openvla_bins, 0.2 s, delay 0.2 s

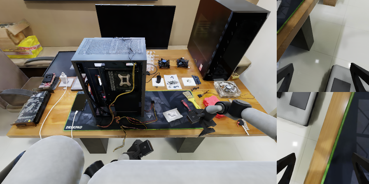R 298 188 719, -32 74 59, -33 -67 66, 90. L 54 283 596, 79 17 59, 34 68 -65, 89. Base. Camera 689, 0 -70 -72

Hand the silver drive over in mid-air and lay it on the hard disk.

128 128 128 128 128 128 253 128 128 128 128 128 128 252 135 131 128
